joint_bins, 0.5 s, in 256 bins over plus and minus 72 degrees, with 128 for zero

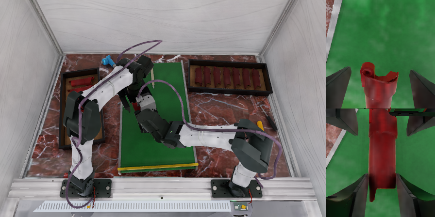R joints 65 96 60 2 32 19, 262 71 125, 78 41 -48, 47 -88 1, 35. L joints -31 116 102 -71 -11 -58, 336 110 108, 17 11 -98, 47 -88 -2, 74. Camera -182 6 952, 51 -1 -86, 0 -100 1

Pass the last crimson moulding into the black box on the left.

128 128 128 128 128 128 46 128 128 128 128 127 128 211
